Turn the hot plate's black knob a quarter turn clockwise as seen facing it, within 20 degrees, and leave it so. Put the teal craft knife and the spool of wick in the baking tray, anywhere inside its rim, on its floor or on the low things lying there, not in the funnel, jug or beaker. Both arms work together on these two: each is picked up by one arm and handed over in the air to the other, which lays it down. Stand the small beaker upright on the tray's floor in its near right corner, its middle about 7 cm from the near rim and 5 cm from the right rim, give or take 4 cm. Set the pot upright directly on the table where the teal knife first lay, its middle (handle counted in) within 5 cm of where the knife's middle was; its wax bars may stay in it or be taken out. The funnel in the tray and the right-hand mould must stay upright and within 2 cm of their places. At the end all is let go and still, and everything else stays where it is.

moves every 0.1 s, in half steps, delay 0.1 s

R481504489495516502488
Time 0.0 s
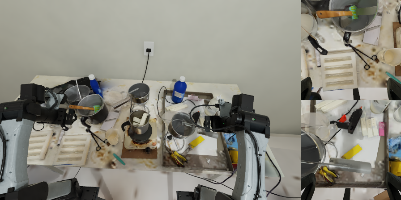C550 R579645326501588547600501496098 L401645334503588547600499495098

R462508477488530503488
R413510470487530505472
R383508464488526503478
R363510458494522499470
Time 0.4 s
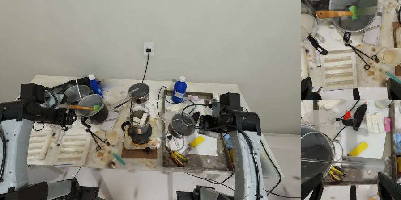C550 R567646325501590543600502492070 L401645334503588547600499495098

R366512457498522495481
R370520452509520489482
R375530452519516486491
R382562455525510478500
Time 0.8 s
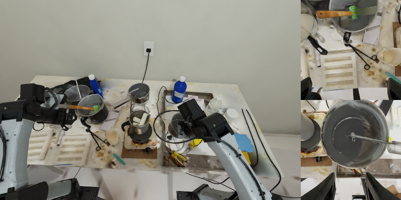C550 R539648317500590543600501498040 L401645334503588547600499495098

R388584466533508475500
R401608487538510469500
R406620505542510468500
R417626520543510466500
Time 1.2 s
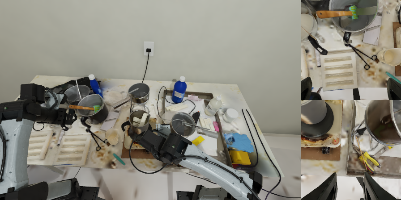C550 R518666308511586550599484505038 L401645334503588547600499495098

R423626525543508466500
R433620529539506467500
R442614527535502465500
R456588526530502472500
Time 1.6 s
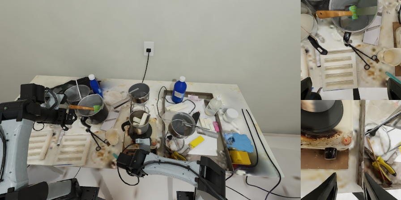C550 R504691309528574561593463502038 L401645334503588547600499495098

R466564522526500476500
R471532522523498486500
R474514519522498490500
R483504514517498490500
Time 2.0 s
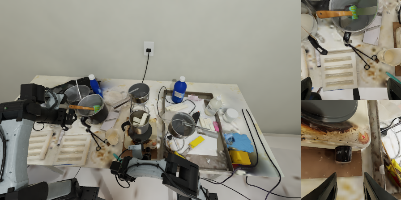C550 R499705310537566566587452499038 L401645334503588547600499495098

R486502511514498489500
R494496508511498490500
R499490506510498491500
R504486506510498491500
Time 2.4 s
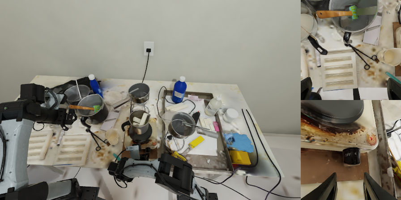C550 R497708311538563568587450498038 L401645334503588547600499495098

R504486506508498491500
R503486503508496491500
R503486503508496491500
R505488502506498492500
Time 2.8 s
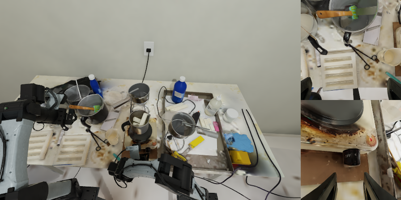C550 R497707312538562569587450497038 L401645334503588547600499495098

R505492502503500493500
R505494502
R504498500
R504500500
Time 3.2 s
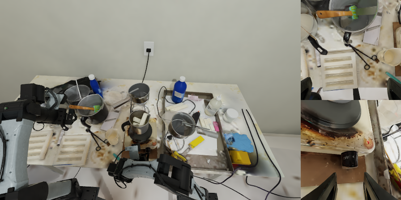C550 R497706312539559570585448497038 L401645334503588547600499495098

hold
hold
hold
R500512515500496476500
R498520530500494450500
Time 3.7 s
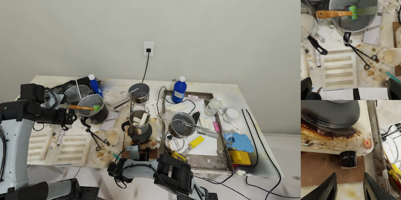C550 R497706312540559571584446497038 L401645334503588547600499495098

R515534541498496445500
R543538547496500450500
R548514536497502468500
R529500524497502481500
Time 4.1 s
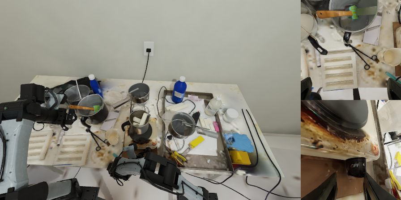C550 R497712317551549571571429498038 L401645334503588547600499495098

R520502513497502488500
R510502502498498490500
R506500501496498494500
R504500500498498495500
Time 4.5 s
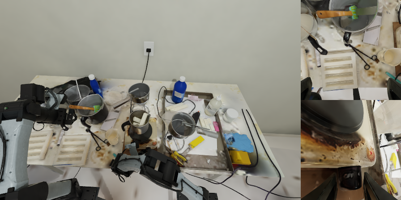C550 R500712320554547570568426496038 L401645334503588547600499495098

R488512503498498505462
R472526505498498519462
R464522508501498546470
R457520509503498573470
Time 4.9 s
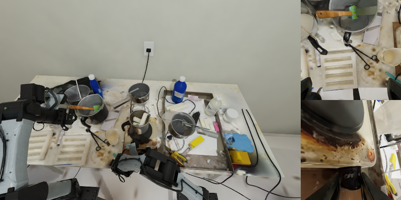C550 R500712320554547570568426497031 L401645334503588547600499495098

R453514508502496601470
R445508506501498618490
R442500507501498627490
R438492508500498629490
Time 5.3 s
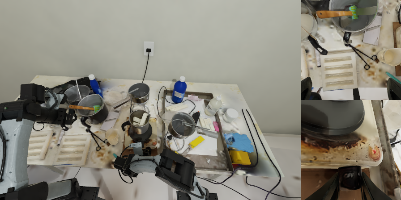C550 R501712320532561573589455498031 L401645334503588547600499495098

R435482509503498632490
R433474508504496635490
R440470507505496633490
R447464505506496631490
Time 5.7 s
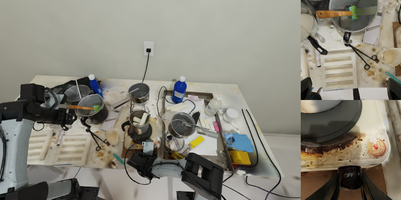C550 R501712320499567574600504498031 L401645334503588547600499495098

R460474502502496615490
R474482500501496598490
R482490496498498574490
R487498494496496553490
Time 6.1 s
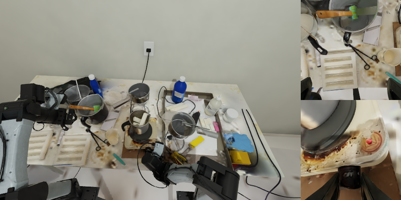C550 R501712320471559576588547497031 L401645334503588547600499495098

R487498494496496535490
R487498494496496524490
R487498494495496517490
R487498494495496515490
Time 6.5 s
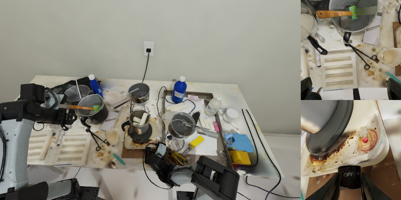C550 R501712320464555576582558497031 L401645334503588547600499495098

R487498494495496515490
R487498494495496515490
R487498494495496515514
R487498494495496515508
R487498494494496513506
R488488501500496511500
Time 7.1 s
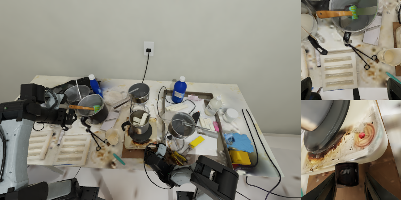C550 R501713319462556574580560496039 L401645334503588547600499495098

R490488502503498508500
R495488502505498504500
R497488503
R497490503
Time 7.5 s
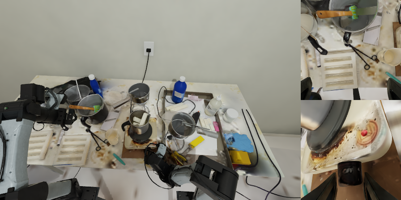C550 R500713319459555573578563496038 L401645334503588547600499495098

R498492504
R498494504
R501494503
R499494502
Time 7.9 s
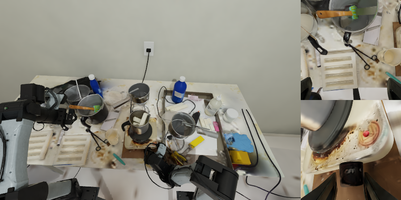C550 R500713319459554573577564496038 L401645334503588547600499495098

R501496503
R501496503
R503496503
R501496503
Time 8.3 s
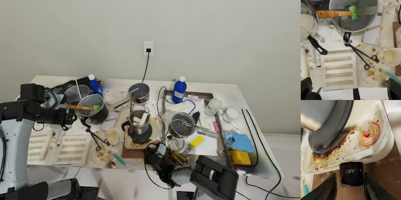C550 R500712319459554573578563497038 L401645334503588547600499495098

hold
hold
hold
R528498486494500478512
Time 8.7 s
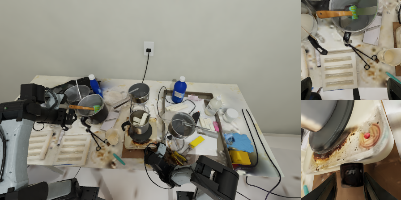C550 R500712319459554574578563497038 L401645334503588547600499495098

R559496471491500457512
R521454472499490443516
R472426475505480434510
R413422484503470427516
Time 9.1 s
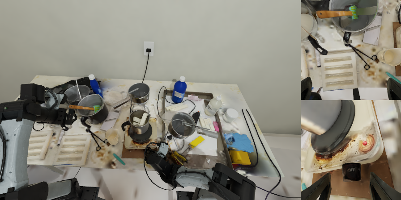C550 R502704317465557574585553499057 L401645334503588547600499495098

R396434494499468423512
R393474505491474420516
R395502511485476419511
R400518515481482428514
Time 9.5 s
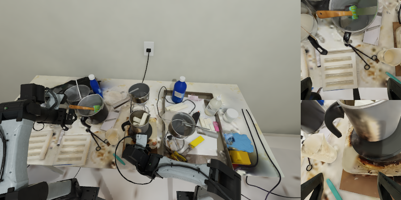C550 R477687320469562571594530515078 L401645334503588547600499495098

R401518518479484438509
R417520514482488451509
R431524509483490460505
R455532498483492464505
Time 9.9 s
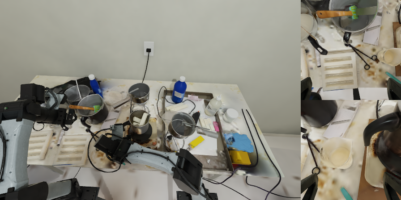C550 R456683326478571567597510521092 L401645334503588547600499495098

R466534494484494471500
R478534490486496477500
R481532489488496482500
R490532489490496487500
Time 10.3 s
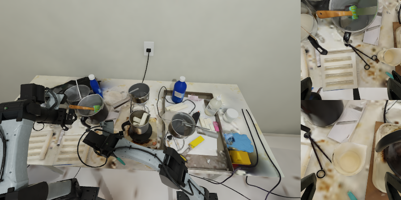C550 R448682329483574565597503522096 L401645334503588547600499495098

R497534486490496487500
R502534486491496490500
R499534487491498490500
R497532488492498492500
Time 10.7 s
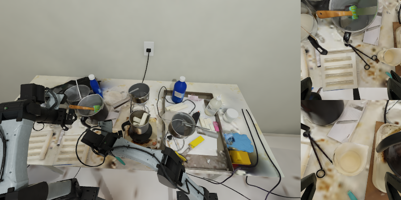C550 R448682329484575564597501523096 L401645334503588547600499495098

R497532488492498492500
R497530488493498495500
R498518490495498496500
R498506495
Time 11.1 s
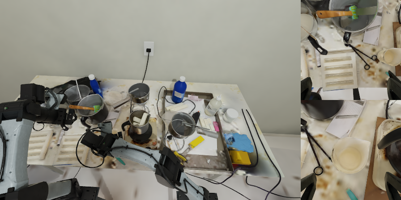C550 R447686327486577562597498524096 L401645334503588547600499495098

hold
hold
hold
hold
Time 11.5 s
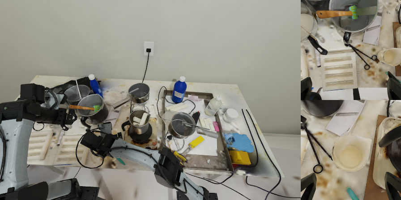C550 R447686327486578561597498524096 L401645334503588547600499495098

hold
R488518517502500505500
R479538532503498508500
R479566548502498505500
R487592555
R500596561498500495500
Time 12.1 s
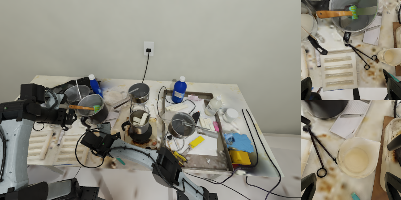C550 R444691330483577562597501525096 L401645334503588547600499495098

R505588559498502495500
R500552539
R497522521
R495500511
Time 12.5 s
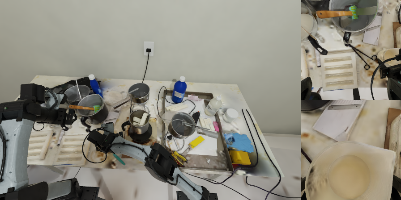C550 R445704337488579560597498523096 L401645334503588547600499495098

R496492509
R499494508
R499494506
R508500501500498496460
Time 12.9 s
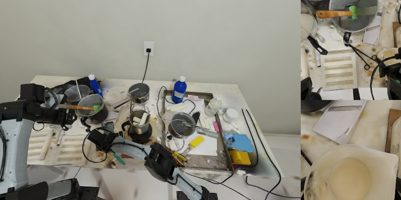C550 R445704338487578561597498523096 L401645334503588547600499495098

R518506495498498490460
R521478492496498489460
R522450490496498489460
R531394485498496495460
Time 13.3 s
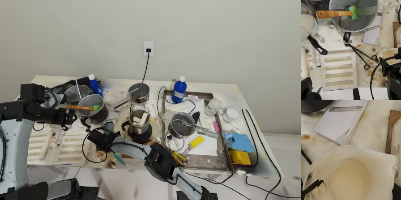C550 R445704338487579560597497525071 L401645334503588547600499495098

R531344483504496506460
R567322466505494509490
R599304449507492510490
R630316437504492506490
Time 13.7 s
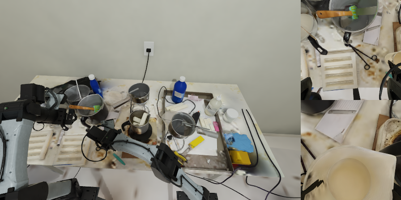C550 R451690334488581558596495527071 L401645334503588547600499495098

R643346432502492501490
R648380436500492496490
R654402438499492493490
R659410445497494492490
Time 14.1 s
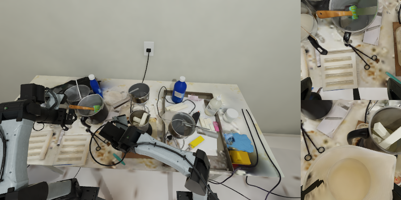C550 R472665323483579558595497532071 L401645334503588547600499495098

R664408450498496495490
R666408455
R668414456498496495490
R667422457496498494490 L503498503502506501500
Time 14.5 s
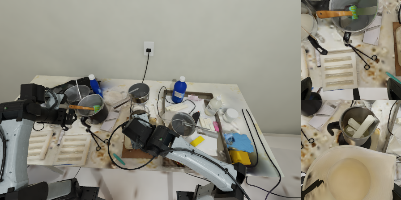C550 R496650317482580558594498533071 L401645334503588547600499495098

R666430459496498494490 L505498504504510502500
R661434461497502497490 L523516501500528504500
R658430464501504503490 L541534496498546505500
R659438471507516505490 L573566484493570506492
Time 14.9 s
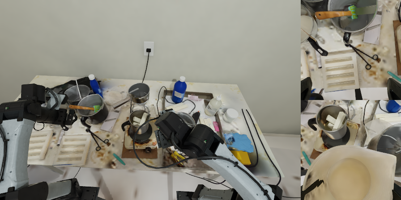C550 R522638313485580557596497529071 L402647334504589546599500490098

R661448477508524506490 L594584474490586507492
R667476483511542505490 L608596469492598509490
R668496491514556504490 L609598469492604509494
R656534494512562503490 L606596472495606511490
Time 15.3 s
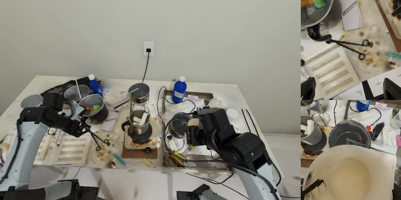C550 R552631311497577563600500505071 L416663329517594531587501450087

R641558503513562501490 L603594475497606512493
R626574516513552499490 L598594475499608513490
R624572526519546497490 L594596476496608514493
R624574537522530494490 L586592474499610513489
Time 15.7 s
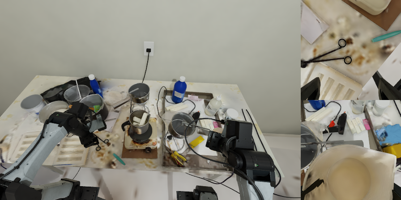C550 R579645307522578558594499465071 L432680323522597514547502412075

R623576543525518489490 L579588474501610513492
R620586540523506486490 L566578470501610512487
R617594538522498484490 L556572468501610512491
R589606532519494486490 L536556472500600509487
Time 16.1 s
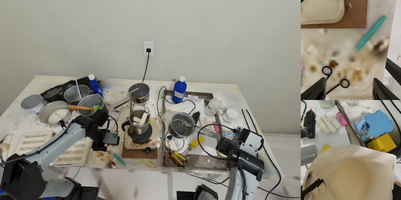C550 R599667307533580551584499446071 L445694319519598500492501400059

R564614528514490489490 L524546475498592505491
R534596528513488490490 L511530481497574503490
R519572526515490491490 L503520484497562503495
R516540524516492489490 L500512485496544500495
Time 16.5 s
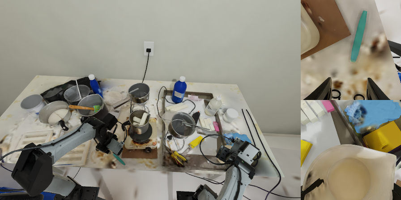C550 R607691306531582548584500446071 L449701317514599493451501413045

R512524523516494489490 L498508484495534502500
R511514520513496490490 L497504486495520502500
R507512514511498494490 L497502486495514502500
R505502513511498496490 L497500486493508501500
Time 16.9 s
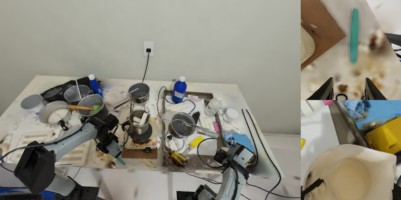C550 R607699307531581550585500448071 L449703316513599491439501421041

R505494513511498496490 L497500486493506501500
R505490513511498496490 L497500486492504503500
R504490511508498497490 L497500486492502503500
R502492510508498497490 L497500486492502503500
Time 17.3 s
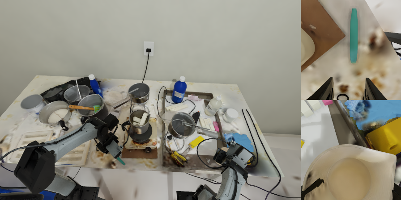C550 R608699307532580551585500448071 L449703316513599491437501422041

R502492510508498497490 L499498488
R501492507507498499490 L500496491
R502492505 L502496496
R501494503 L503496499
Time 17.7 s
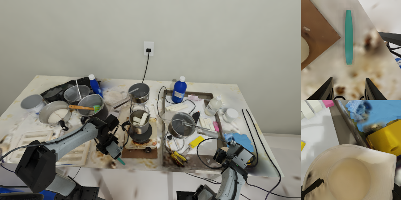C550 R608699308531579553586501448071 L448703315511599488436498423041

R501494503
R499496502
hold
hold
